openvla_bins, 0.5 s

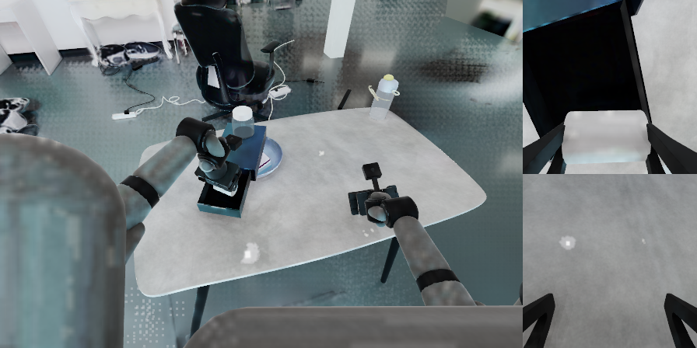R 334 74 812, 11 -4 99, 98 -18 -11, 89. L -102 28 739, 15 44 89, 90 32 -31, 56. Base. Camera 678, 0 -71 -71

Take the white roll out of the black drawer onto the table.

128 128 128 128 128 128 253 161 152 98 142 134 124 103 128 128 128
